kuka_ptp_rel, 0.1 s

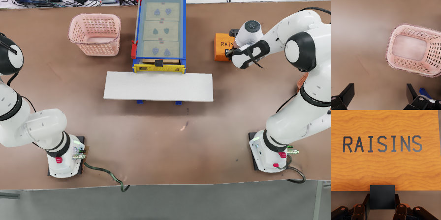R joints 11 15 2 -142 -16 166 33, 504 -404 62, 18 -2 -98, -8 -100 0, 41. L joints 16 7 -16 -86 1 92 -10, 595 550 453, -2 -2 -100, 19 -98 1, 87. Camera -304 -4 1267, 38 1 -93, -2 -100 -1

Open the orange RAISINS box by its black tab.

R: PTP_REL {A1 -0.41, A2 -1.35, A3 0.60, A4 0.44, A5 1.58, A6 -2.09, A7 -1.41}
R: GRIP(1.0)
